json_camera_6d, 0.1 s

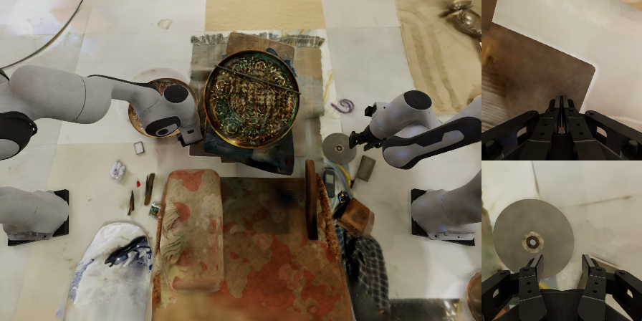R 458 -55 1026, -6 34 94, 99 16 1, 47. L -186 -83 1092, 2 35 94, -94 33 -11, 1. Camera 1017, -1 -34 -94
{"right": {"position": [0.458, -0.055, 1.026], "rotation": [0.144, -0.929, 0.341, 0.988, 0.157, 0.010], "gripper": 0.047}, "left": {"position": [-0.186, -0.083, 1.092], "rotation": [0.343, 0.878, -0.334, -0.939, 0.326, -0.107], "gripper": 0.001}}

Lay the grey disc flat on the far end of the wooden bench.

{"right": {"position": [0.457, -0.054, 1.058], "rotation": [0.161, -0.925, 0.344, 0.985, 0.175, 0.010], "gripper": 0.047}, "left": {"position": [-0.185, -0.079, 1.099], "rotation": [0.344, 0.878, -0.333, -0.939, 0.328, -0.107], "gripper": 0.000}}
